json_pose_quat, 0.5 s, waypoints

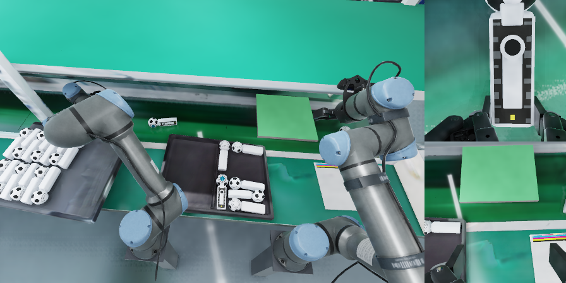R 382 -363 418, 48 1 -88, -1 -100 -1, 87. L 610 692 28, 22 -8 -97, -35 -94 0, 43. Camera -181 36 1039, 57 2 -82, 7 -100 2
{"right": {"position": [0.382, -0.363, 0.418], "rotation": [0.005, -0.968, 0.006, -0.250], "gripper": 0.087}, "left": {"position": [0.610, 0.692, 0.028], "rotation": [0.023, 0.978, -0.175, 0.115], "gripper": 0.043}}

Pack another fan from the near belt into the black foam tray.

{"left": {"position": [0.641, 0.670, 0.065], "rotation": [0.071, 0.950, -0.172, 0.252], "gripper": 0.002}}
